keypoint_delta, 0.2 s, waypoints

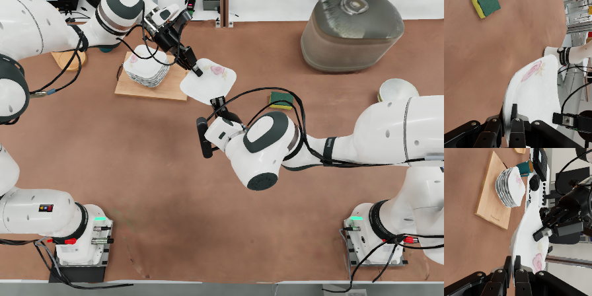R -32 725 430, -33 44 83, -10 -90 43, 9. L -90 740 556, 65 57 -51, 41 -82 -40, 10. Camera 1032, -1 93 36, 100 1 0

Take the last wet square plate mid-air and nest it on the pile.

R500500502502519491498481509 L500502500496508503504491495
